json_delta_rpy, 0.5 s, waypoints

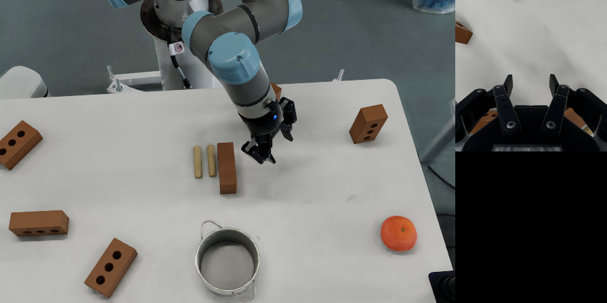R 366 416 107, -9 36 -93, 94 -27 -20, 59. Camera 842 485 973, -43 -17 -88, -40 92 2

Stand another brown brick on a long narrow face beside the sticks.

{"arm": {"position": {"x": -130.1, "y": 133.9, "z": 21.9}, "rotation": {"roll": 18.9, "pitch": -11.1, "yaw": 37.9}, "grip": 0.67}}
